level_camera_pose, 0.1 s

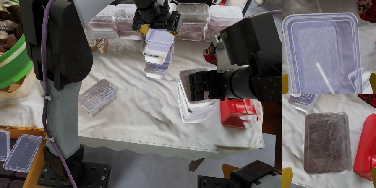R 164 368 286, -7 79 61, 99 1 11, 92. L 44 368 518, 34 90 27, 89 -21 -41, 93. Camera 566, -4 81 58, 100 5 0
R541592321493579561599501511092 L511592380534590527589479459093

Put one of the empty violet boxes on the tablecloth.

R546588321496582557600501506093 L511595380533590527589480459093
